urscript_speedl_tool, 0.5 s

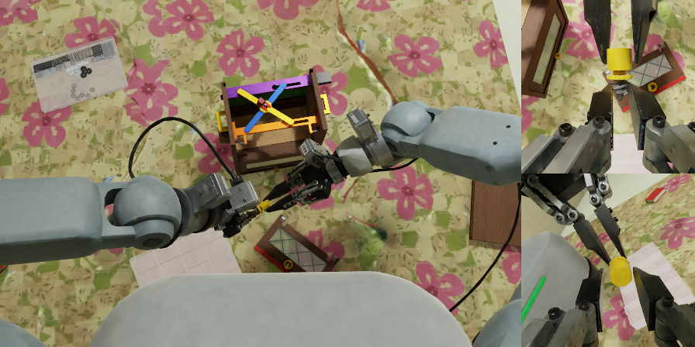R 18 931 185, -86 29 -43, -23 53 82, 26. L -12 937 172, 50 85 16, 41 -6 -91, 13. Camera 1200, 0 97 26, 100 0 0

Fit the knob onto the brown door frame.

speedl(in_tool([0.000, 0.001, 0.000, 0.01, 0.00, 0.00]), a=5) # right
rq_move(255) # right
speedl(in_tool([0.000, 0.000, 0.000, 0.00, 0.00, 0.00]), a=5) # left
rq_move(190) # left
